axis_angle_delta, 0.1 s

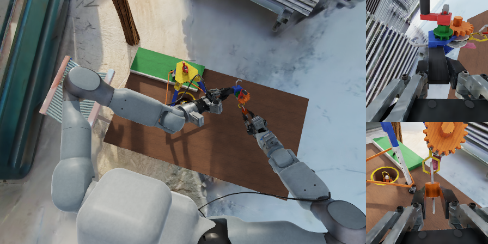R 517 -254 380, 67 56 -49, 71 -67 20, 22. L 556 -150 462, 74 -61 -29, -57 -32 -76, 24. Camera 115 -83 1541, 23 7 -97, 30 -95 0

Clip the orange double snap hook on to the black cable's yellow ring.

right position: 0.2 0.1 -0.2; rotation: -0.58 -0.67 -0.46 0.2; gripper: 0.0
left rotation: -0.01 0.42 -0.91 0.1; gripper: 0.0
